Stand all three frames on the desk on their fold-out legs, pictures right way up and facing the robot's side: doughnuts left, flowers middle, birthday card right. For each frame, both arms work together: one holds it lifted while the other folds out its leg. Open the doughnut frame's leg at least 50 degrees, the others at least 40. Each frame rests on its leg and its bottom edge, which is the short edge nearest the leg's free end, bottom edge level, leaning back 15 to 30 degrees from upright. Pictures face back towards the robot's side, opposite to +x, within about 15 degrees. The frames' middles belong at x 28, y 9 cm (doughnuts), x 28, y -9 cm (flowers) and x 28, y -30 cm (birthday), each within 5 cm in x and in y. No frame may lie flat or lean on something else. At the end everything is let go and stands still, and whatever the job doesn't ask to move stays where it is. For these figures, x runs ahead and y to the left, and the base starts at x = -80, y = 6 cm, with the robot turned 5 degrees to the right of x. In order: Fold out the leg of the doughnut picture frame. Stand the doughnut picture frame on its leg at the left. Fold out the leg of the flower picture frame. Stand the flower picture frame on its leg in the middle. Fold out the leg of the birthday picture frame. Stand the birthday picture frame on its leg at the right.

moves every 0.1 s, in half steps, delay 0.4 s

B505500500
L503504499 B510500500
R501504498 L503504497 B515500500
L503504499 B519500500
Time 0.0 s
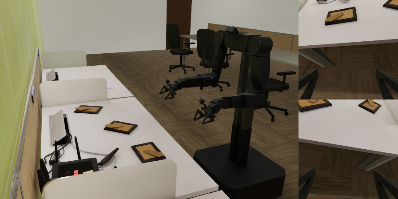C520 R527680769419553476463485592099e634656819 L578680644426554460464517592099e689656681

B520500500
B521500500
B520500500
B520500500
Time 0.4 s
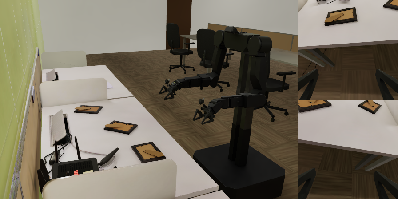C520 R525680768419553476463485592099e632656818 L576680643426554460464517592099e688656680

B520500500
B520500500
B521500500
B521500500
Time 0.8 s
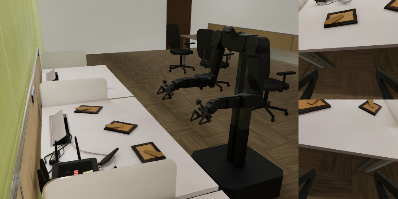C520 R521680767419553476463485592099e628656816 L572680641426554460464517592099e683656678

B521500500
B521500500
B520500500
B520500500
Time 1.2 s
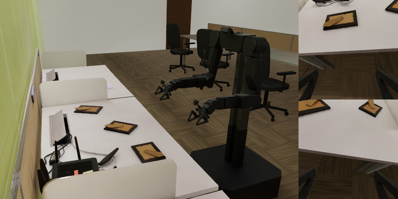C520 R516680765419553476463485592099e623656814 L567680639426554460464517592099e678656677

B520500500
B520500500
B521500500
B521500500
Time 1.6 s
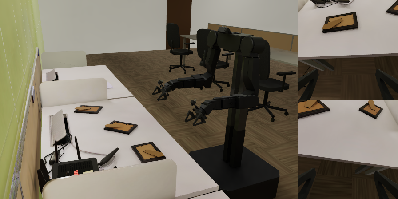C520 R511680763419553476463485592099e618656813 L562680637426554460464517592099e674656675

B521500500
B521500500
B520500500
B520500500
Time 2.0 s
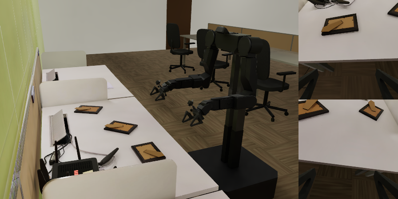C520 R507680761419553476463485592099e614656811 L558680636426554460464517592099e669656673

B520500500
B520500500
B520500500
B521500500
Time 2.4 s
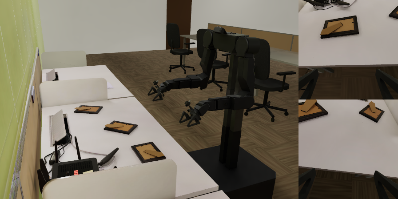C520 R502680759419553476463485592099e609656809 L553680634426554460464517592099e664656671

B521500500
B521500500
B521500500
B520500500
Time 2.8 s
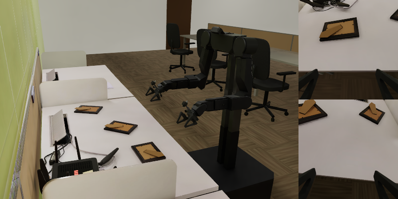C520 R497680757419553476463485592099e604656807 L548680632426554460464517592099e659656669

B520500500
B520500500
B520500500
B521500500
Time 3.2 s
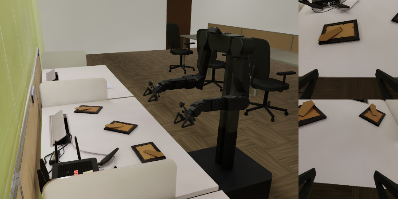C520 R492680756419553476463485592099e599656805 L543680630426554460464517592099e654656667

B521500500
B521500500
B521500500
B520500500
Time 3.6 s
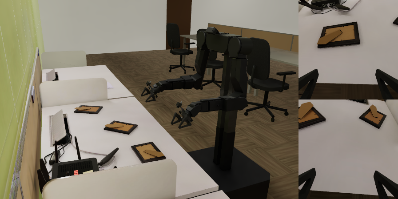C520 R488680754419553476463485592099e595656804 L539680629426554460464517592099e650656666

B520500500
B520500500
B520500500
B521500500
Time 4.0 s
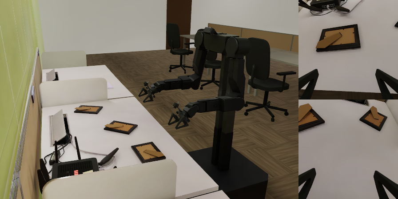C520 R483680752419553476463485592099e591656802 L534680627426554460464517592099e646656664

B521500500
B521500500
B520500500
B520500500
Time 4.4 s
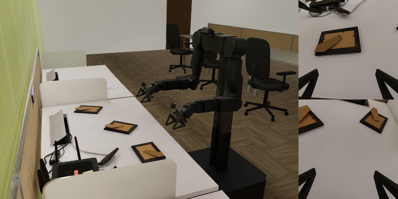C520 R479680750419553476463485592099e586656800 L530680625426554460464517592099e641656662

B520500500
B520500500
B521500500
B521500500
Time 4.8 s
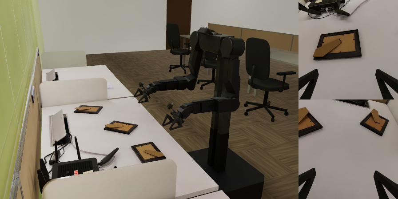C520 R474680748419553476463485592099e581656798 L524680623426554460464517592099e636656660

B521500500
B521500500
B520500500
B520500500
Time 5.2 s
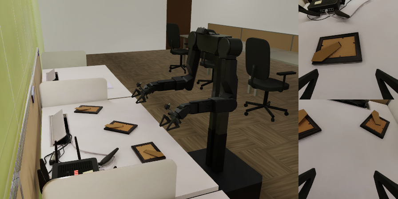C520 R470680747419553476463485592099e577656796 L520680621426554460464517592099e632656659

B520500500
B520500500
B520500500
B521500500
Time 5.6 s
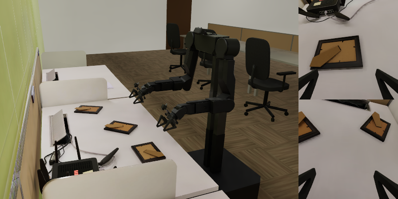C520 R465680745419553476463485592099e572656795 L516680619426554460464517592099e627656657

B521500500
B521500500
B521500500
B520500500
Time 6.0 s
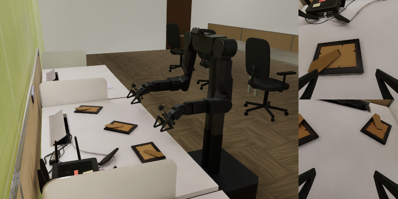C520 R460680743419553476463485592099e567656793 L511680618426554460464517592099e623656655

B520500500
B520500500
B520500500
B521500500
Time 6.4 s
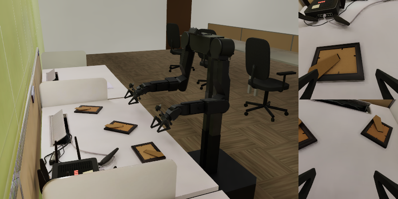C520 R455680741419553476463485592099e562656791 L506680616426554460464517592099e617656653

B521500500
B521500500
B521500500
B520500500
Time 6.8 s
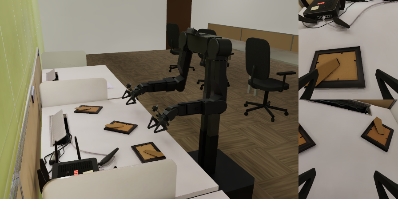C520 R450680739419553476463485592099e557656789 L501680614426554460464517592099e613656651

B520500500
B520500500
B520500500
B521500500
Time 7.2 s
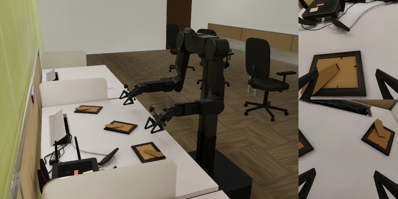C520 R446680738419553476463485592099e553656787 L497680612426554460464517592099e609656650

B521500500
B521500500
B521500500
B520500500
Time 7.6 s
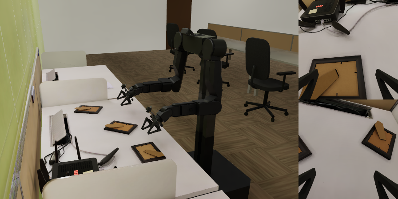C520 R441680736419553476463485592099e548656785 L492680610426554460464517592099e603656648

B520500500
B520500500
B520500500
B520500500
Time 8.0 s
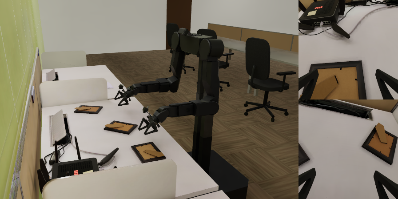C520 R437680734419553476463485592099e544656784 L488680609426554460464517592099e599656646

B520500500
B521500500
B521500500
B521500500
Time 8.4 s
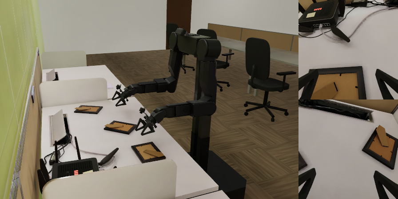C520 R432680732419553476463485592099e539656782 L483680607426554460464517592099e594656644

B521500500
B520500500
B520500500
B520500500
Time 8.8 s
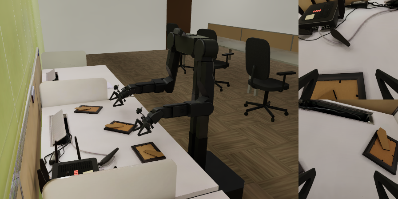C520 R427680730419553476463485592099e534656780 L478680605426554460464517592099e589656642

B520500500
B521500500
B521500500
B521500500
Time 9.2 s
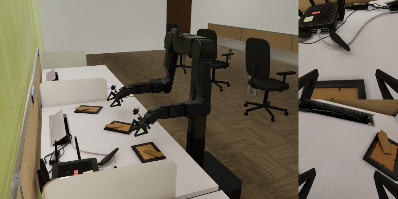C520 R423680729419553476463485592099e530656778 L474680603426554460464517592099e585656641

B521500500
B520500500
B520500500
B520500500
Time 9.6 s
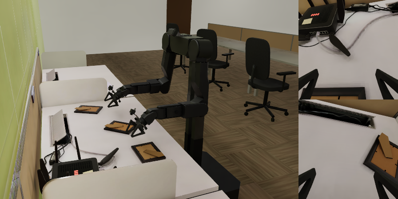C520 R418680727419553476463485592099e525656777 L469680601426554460464517592099e581656639

B520500500
B521500500
B521500500
B521500500
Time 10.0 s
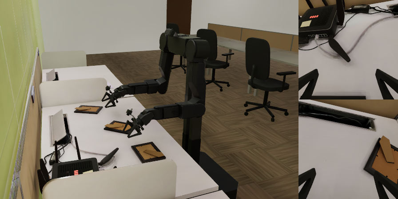C520 R413680725419553476463485592099e520656775 L464680599426554460464517592099e575656637

B521500500
B520499500
B520499500
B520500500
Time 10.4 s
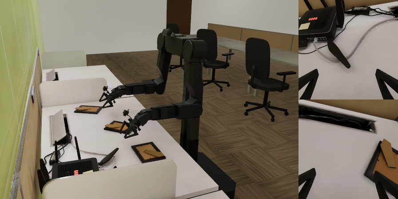C520 R409680723419553476463485592099e516656773 L460680598426554460464517592099e571656635

B520500500
B520500500
B521500500
B521500500
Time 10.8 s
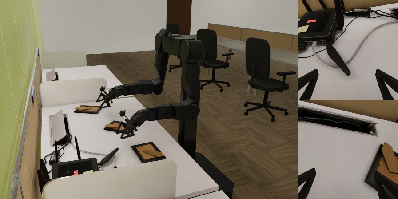C520 R404680721419553476463485592099e511656771 L455680596426554460464517592099e566656633

B521500500
B521500500
B520500500
B520500500
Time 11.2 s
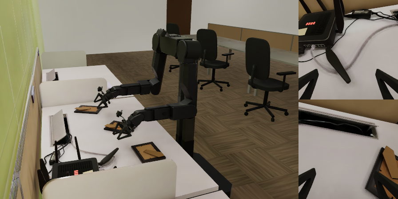C520 R399680720419553476463485592099e506656769 L450680594426554460464517592099e561656631

B520500500
B520500500
B521500500
B521500500
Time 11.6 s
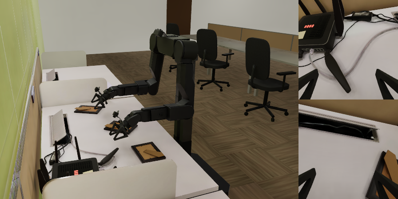C520 R395680718419553476463485592099e502656768 L446680592426554460464517592099e557656630

B521499500
B521499500
B520500500
B520500500
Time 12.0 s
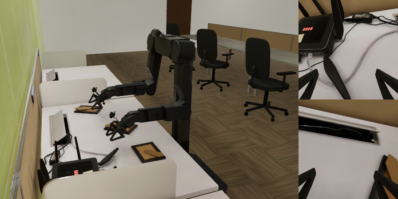C520 R390680716419553476463485592099e498656766 L441680591426554460464517592099e553656628

B520500500
B520500500
B520499500
B521499500
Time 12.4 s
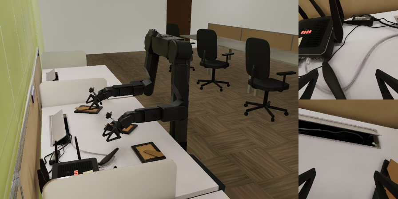C520 R386680714419553476463485592099e493656764 L437680589426554460464517592099e548656626

B516500500
B511500500
B506500500
hold
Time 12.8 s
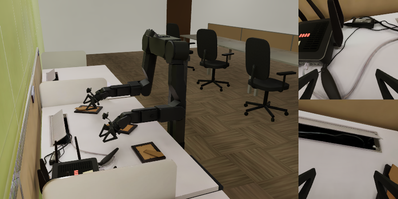C520 R381680712419553476463485592099e488656762 L431680587426554460464517592099e543656624

hold
hold
R508496497502494505460 L513502499497506497477
R515492489506488511460 L528504500494512493477
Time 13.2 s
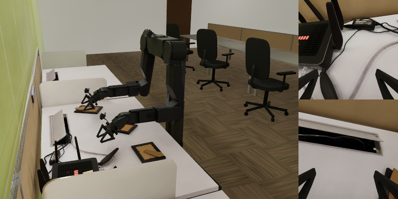C520 R378680711419553476463485592099e485656761 L429680586426554460464517592099e541656623

R529484481512480520469 L555504496491518486488
R537478476514472525490 L572500496489524483500
R537468478516468525500 L575488495488526482500
R532464478518468526500 L576486497488526482500
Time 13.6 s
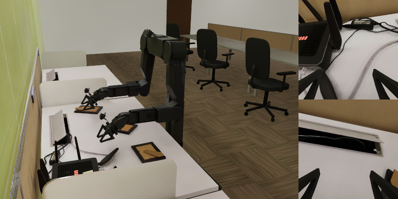C520 R379680710418552474461484591075e486656762 L430680587425555462467519592081e542655622

R532462472516468525500 L573482500489526483500
R536464467517466524500 L575484499491524479500
R524476483511478515500 L545486494492514488500
R524474483510478513500 L545486494494512489500
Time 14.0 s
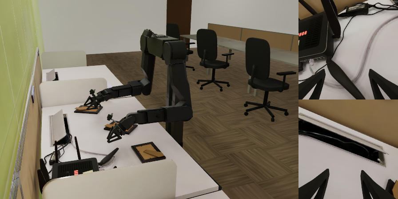C520 R385678704417543463449470581054e488655767 L443681586427562471485527595075e555651614

R530470473513470516500 L561490498496518483500
R539464466515462521500 L579492494495520479500
R536464469516464519500 L582496487494518476500
R536464467517462517500 L575500495498520478500
